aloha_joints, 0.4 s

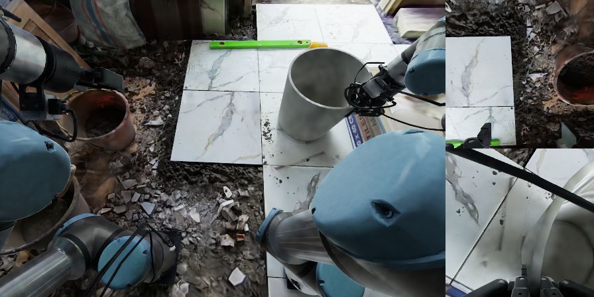R joints 55 -89 104 -101 -81 24, 479 -383 229, 3 18 -98, 86 50 11, 7. L joints 72 -127 113 -104 -82 -16, 374 317 431, 49 -1 -87, 0 100 -1, 87. Camera 68 9 770, 43 5 -90, 6 -100 -2
[1.252, -2.220, 1.967, -1.817, -1.427, -0.280, 0.99, 0.955, -1.545, 1.823, -1.758, -1.410, 0.416, 0.08]

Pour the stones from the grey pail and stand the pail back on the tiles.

[1.252, -2.220, 1.967, -1.817, -1.427, -0.280, 0.99, 0.954, -1.532, 1.841, -1.789, -1.407, 0.421, 0.00]
